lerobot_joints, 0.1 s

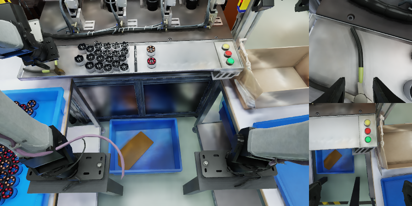R joints -13 74 91 -80 -6 -11, 272 -273 311, 46 1 -89, 0 -100 -1, 90. L joints 20 96 44 0 1 0, 374 363 66, 60 20 -78, 33 -95 1, 30. Camera -96 1 557, 48 -2 -88, -2 -100 1
{"right_j1.pos": -12.7, "right_j2.pos": 74.4, "right_j3.pos": 90.9, "right_j4.pos": -79.9, "right_j5.pos": -6.1, "right_j6.pos": -11.1, "right_grip.pos": 100, "left_j1.pos": 20.3, "left_j2.pos": 95.6, "left_j3.pos": 44.2, "left_j4.pos": 0.3, "left_j5.pos": 0.9, "left_j6.pos": 0.5, "left_grip.pos": 34}

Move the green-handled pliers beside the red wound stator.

{"right_j1.pos": -12.7, "right_j2.pos": 74.4, "right_j3.pos": 90.9, "right_j4.pos": -79.9, "right_j5.pos": -6.1, "right_j6.pos": -11.1, "right_grip.pos": 100, "left_j1.pos": 20.2, "left_j2.pos": 103.7, "left_j3.pos": 43.9, "left_j4.pos": 8.4, "left_j5.pos": 1.2, "left_j6.pos": 0.8, "left_grip.pos": 33}
